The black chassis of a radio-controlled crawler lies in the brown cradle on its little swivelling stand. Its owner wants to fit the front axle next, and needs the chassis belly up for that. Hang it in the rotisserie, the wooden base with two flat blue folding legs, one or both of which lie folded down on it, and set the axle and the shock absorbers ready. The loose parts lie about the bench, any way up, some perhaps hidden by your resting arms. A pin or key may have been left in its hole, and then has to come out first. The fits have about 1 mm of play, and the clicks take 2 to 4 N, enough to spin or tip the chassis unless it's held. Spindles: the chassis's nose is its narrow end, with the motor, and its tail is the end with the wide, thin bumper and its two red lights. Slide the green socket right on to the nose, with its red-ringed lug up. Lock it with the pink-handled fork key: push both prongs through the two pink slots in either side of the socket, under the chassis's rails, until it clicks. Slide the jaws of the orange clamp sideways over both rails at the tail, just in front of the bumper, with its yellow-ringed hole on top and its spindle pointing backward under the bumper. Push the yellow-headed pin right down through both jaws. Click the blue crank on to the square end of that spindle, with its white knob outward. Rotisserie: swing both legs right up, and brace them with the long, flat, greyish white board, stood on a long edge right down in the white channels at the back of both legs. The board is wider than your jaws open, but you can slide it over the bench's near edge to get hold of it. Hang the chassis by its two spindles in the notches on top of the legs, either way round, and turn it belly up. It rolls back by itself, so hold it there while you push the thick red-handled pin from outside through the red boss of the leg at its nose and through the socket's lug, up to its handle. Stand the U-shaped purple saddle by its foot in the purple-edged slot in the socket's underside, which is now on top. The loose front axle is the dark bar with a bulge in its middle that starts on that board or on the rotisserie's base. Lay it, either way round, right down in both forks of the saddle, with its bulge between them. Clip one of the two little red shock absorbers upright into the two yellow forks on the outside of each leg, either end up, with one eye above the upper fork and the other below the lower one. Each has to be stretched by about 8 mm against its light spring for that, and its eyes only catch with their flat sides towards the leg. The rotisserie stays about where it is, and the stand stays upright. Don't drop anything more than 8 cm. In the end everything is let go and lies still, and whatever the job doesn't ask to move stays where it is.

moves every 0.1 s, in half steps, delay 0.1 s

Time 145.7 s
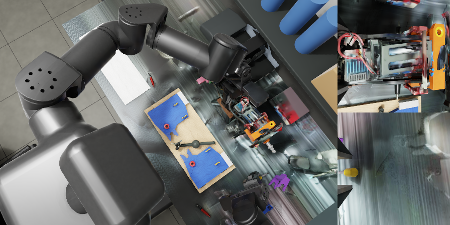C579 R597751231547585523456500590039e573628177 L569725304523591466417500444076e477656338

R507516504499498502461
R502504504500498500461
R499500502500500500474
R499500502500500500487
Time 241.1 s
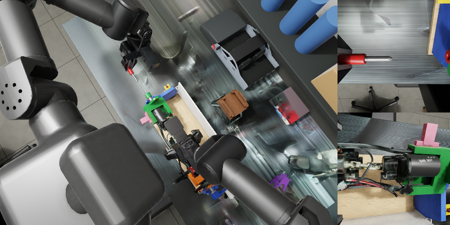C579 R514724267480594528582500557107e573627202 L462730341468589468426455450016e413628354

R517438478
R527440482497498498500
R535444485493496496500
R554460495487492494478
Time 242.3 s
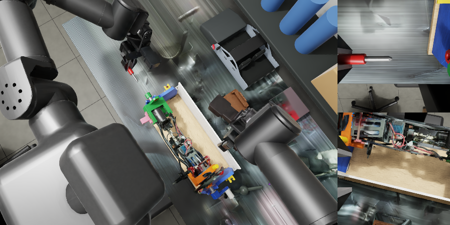C579 R552701266484598489566519573046e568601205 L462730341468589468426455450016e413628354

R575508435478512519500 L522500471
R562514412482520526500 L536498450
R550518398486526531500 L545498434
R545524388486528534500 L539498442
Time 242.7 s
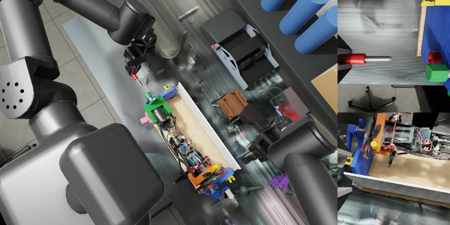C579 R567701251466591476565541564046e570603198 L467730334468589467427455449016e420627356

R541524390486528534500 L529498457
R532524403487526530500e507530454 L515500478
R526522419489522524500 L506500492e504508501
R507530437492516516500
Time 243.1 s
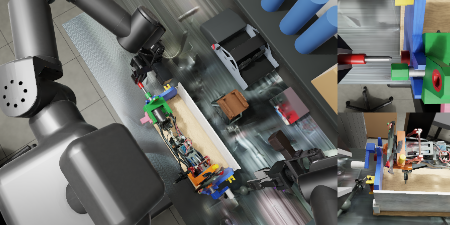C579 R574705232442578477563561549046e572610186 L472730327468589468426455450016e428626357

R490540447494512513500
R468550461494506508500
R457556471
R454548479
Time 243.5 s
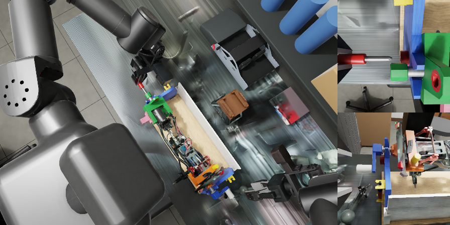C579 R572712224436574479562566543046e573614182 L472730327468589468426455450016e428627357

R463540480
R478524485
R491510489
R498504492
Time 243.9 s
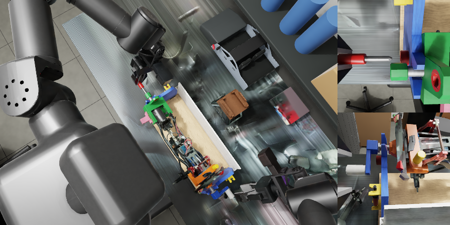C579 R566718222435573479561567543046e573617181 L472730327468589468426455450016e428627357

R498504492
R498504492
R497504493
R499504494
R499502494
R499502494
R501502496
R501502496
R499502497
R499502497
R501502496
R501502496
R499502497
R499502497
R491512492
R482522488
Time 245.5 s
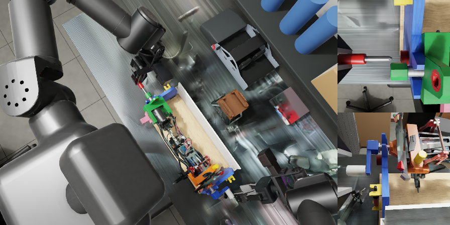C579 R566719221435573479561567542046e573617181 L472730327468589468426455450016e428627357

R472528484
R472528484
R472528484
R474526485
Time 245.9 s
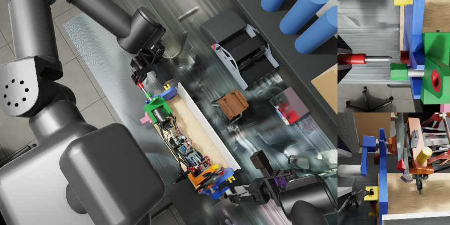C579 R561724220435573479561566543046e573619180 L472730327468589468426455450016e428627357

R483516489497502501460
R493506493497502501460
R499502494499500502467
R499502494499500502482
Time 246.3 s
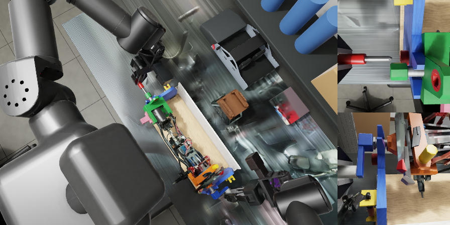C579 R559726218435573479561567542019e573620180 L472730327468589468426455450016e428627357

R499502494497502501482
R499502494498502499482
R494512491
R489522488
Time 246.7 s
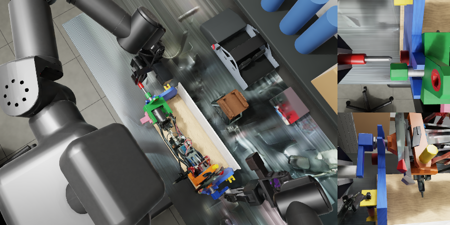C579 R559726218435573479562567542019e573620180 L472730327468589468426455450016e428627357

R482528483
R481526482
R476522481
R475520480
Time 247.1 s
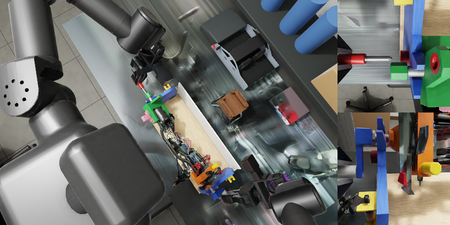C579 R556731216435573480562566542019e573622179 L472730327468589468426455450016e428627357

R472516476
R471512475
R468508476
R468504476
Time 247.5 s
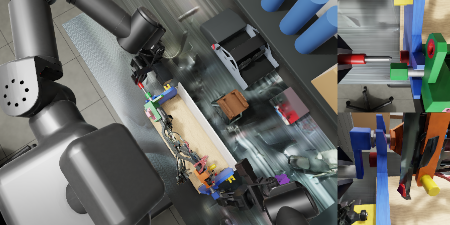C579 R551733213436574480562566542019e573623177 L472730327468589468426455450016e428627357

R468498476
R468494476
R470490477
R471486478
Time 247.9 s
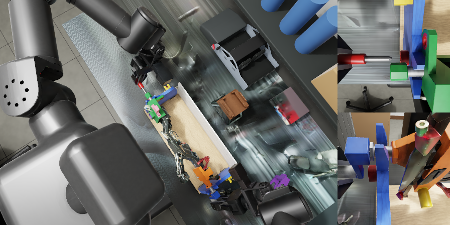C579 R546733210436574480562566542019e572622173 L472730327468589468426455450016e428627357

R473482479
R475478483
R478476485
R482474488
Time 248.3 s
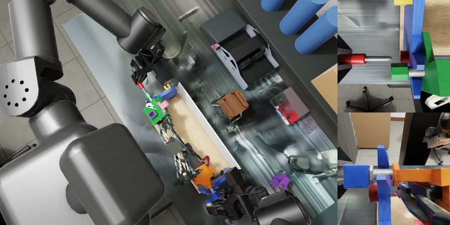C579 R542729206435574479562566542019e571620169 L472730327468589468426455450016e428627357

R485470490
R486468493
R491470496
R495470497
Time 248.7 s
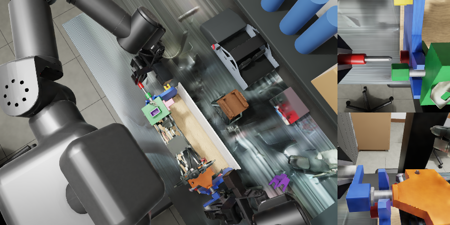C579 R540724205435573479562566542019e570616165 L472730327468589468426455450016e428627357

R497480498
R497492498
hold
Re502494508
